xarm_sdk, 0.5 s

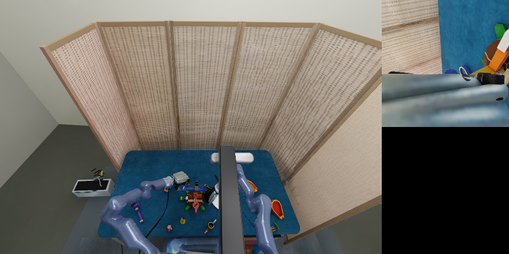R 427 4 202, 75 53 -40, -46 -2 -89, 32, tips -34 83 130, -32 136 132, -28 83 92, -42 84 79, -72 97 93. L 420 149 218, -41 -21 -89, 65 -75 -12, 36, tips 18 78 125, 15 137 127, 15 85 84, 29 85 71, 58 99 87. Camera -56 73 1302, 70 4 -72, 5 -100 0
right.set_servo_cartesian([426.5, 3.8, 202.2, -114.3, 13.6, -60.6])
right.set_gripper_position(296)
right.move_thumb(-33.7, 83.2, 130.1)
right.move_index(-32.1, 136.2, 132.3)
right.move_middle(-27.8, 83.4, 92.0)
right.move_ring(-41.9, 84.1, 78.6)
right.move_little(-71.6, 97.5, 92.6)
left.set_servo_cartesian([420.0, 149.3, 218.3, -172.3, 26.1, 44.1])
left.set_gripper_position(336)
left.move_thumb(18.0, 78.2, 125.0)
left.move_index(15.1, 136.6, 127.4)
left.move_middle(14.9, 84.8, 84.3)
left.move_ring(29.2, 85.0, 71.1)
left.move_little(57.8, 98.8, 87.3)

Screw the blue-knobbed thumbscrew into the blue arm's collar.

right.set_servo_cartesian([409.4, -13.7, 264.7, -105.8, 4.8, -55.7])
right.set_gripper_position(352)
right.move_thumb(-33.5, 83.8, 129.8)
right.move_index(-32.1, 136.0, 132.2)
left.set_servo_cartesian([420.2, 149.6, 218.2, -172.3, 26.1, 44.2])
left.set_gripper_position(0)
left.move_thumb(18.0, 77.4, 125.4)
left.move_index(15.1, 136.5, 127.3)
left.move_little(57.8, 98.7, 87.2)
